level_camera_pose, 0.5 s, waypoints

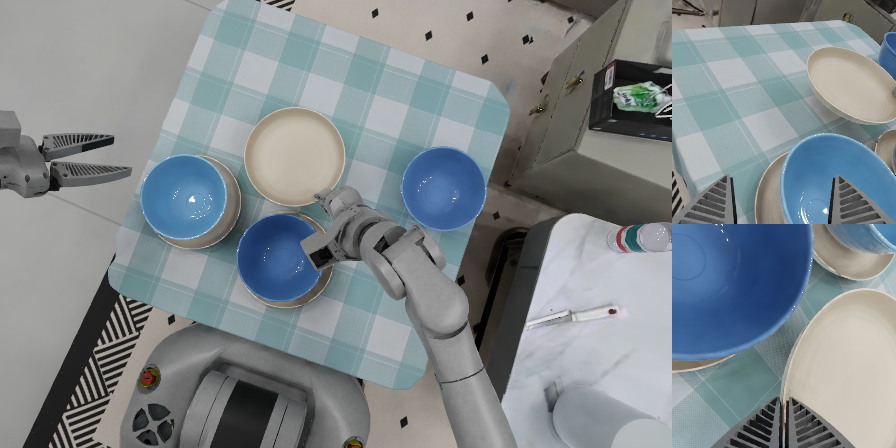R -18 878 128, -34 86 39, -45 -51 73, 3. L -387 801 191, 70 67 25, 56 -30 -77, 70. Camera 976, 1 100 9, 100 -1 0
R495720282466586539455449573003 L403700298570567525556470423070

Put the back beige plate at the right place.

R499708280466585539456449574000 L403700298570567525556470423071
